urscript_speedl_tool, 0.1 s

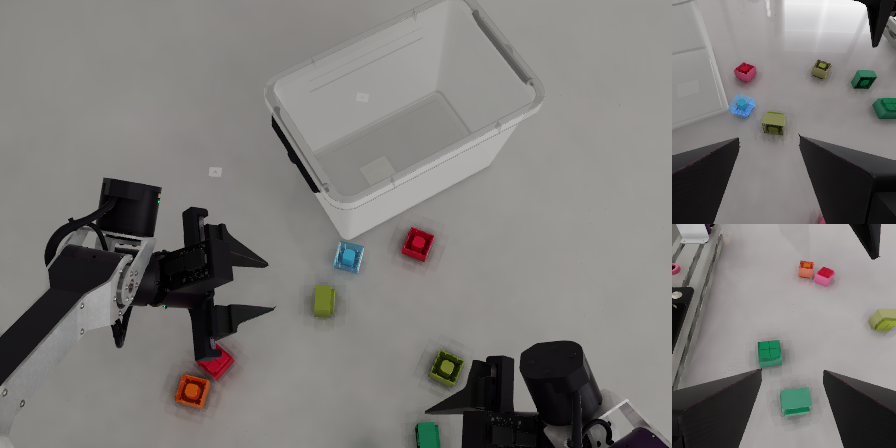R 105 854 124, -69 71 14, 10 -9 99, 51. L -86 847 290, 74 66 16, 15 7 -99, 51. Camera 946, 0 92 40, 100 0 0

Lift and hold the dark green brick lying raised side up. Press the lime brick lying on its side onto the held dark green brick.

speedl(in_tool([-0.005, -0.020, 0.050, 0.24, -0.08, -0.06]), a=5) # right
rq_move(111) # right
speedl(in_tool([0.002, -0.020, 0.055, -0.23, -0.08, 0.09]), a=5) # left
rq_move(112) # left
